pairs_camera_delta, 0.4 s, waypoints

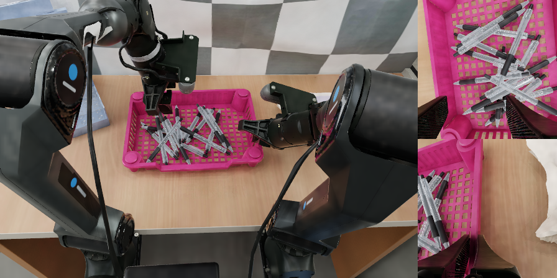R 111 -4 693, -37 11 92, 92 20 34, 7. L -86 -91 667, 17 45 88, -5 89 -45, 59. Camera 581, 2 -62 -78

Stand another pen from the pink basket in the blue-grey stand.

R: position x=-1 y=+4 z=+0 rotation rx=-1.0 ry=-0.3 rz=-0.1 grip=-6 | L: position x=+39 y=+26 z=-12 rotation rx=-11.3 ry=+12.3 rz=+16.6 grip=+1
